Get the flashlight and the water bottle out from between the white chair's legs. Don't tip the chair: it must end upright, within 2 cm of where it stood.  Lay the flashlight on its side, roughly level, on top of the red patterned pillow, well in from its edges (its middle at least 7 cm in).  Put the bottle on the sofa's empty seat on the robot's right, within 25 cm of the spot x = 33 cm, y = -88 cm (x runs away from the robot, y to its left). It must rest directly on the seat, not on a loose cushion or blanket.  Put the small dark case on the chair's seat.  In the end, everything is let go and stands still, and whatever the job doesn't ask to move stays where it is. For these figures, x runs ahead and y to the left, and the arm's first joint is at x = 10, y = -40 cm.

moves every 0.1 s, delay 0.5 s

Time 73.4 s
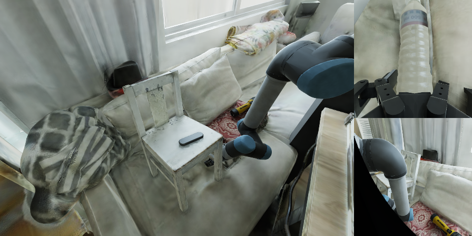C543 R532699366458587527568510573056

R509491511505486492490
R511490510506486492490
R514488507506486491490
R516486505507487491490
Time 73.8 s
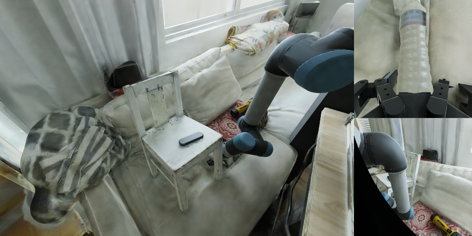C543 R535697368463589528561501579056

R517483503505488492490
R517481502503489493490
R517478501501490494490
R516477500498491495490
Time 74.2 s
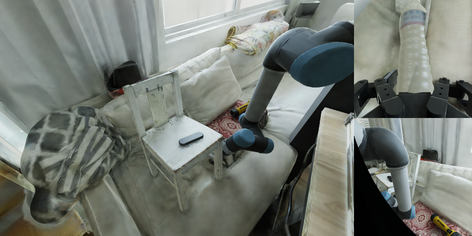C543 R538696370466590527552494585056

R516475500497491496490
R515473499495492496490
R517470499494491496490
R518466498493491496490
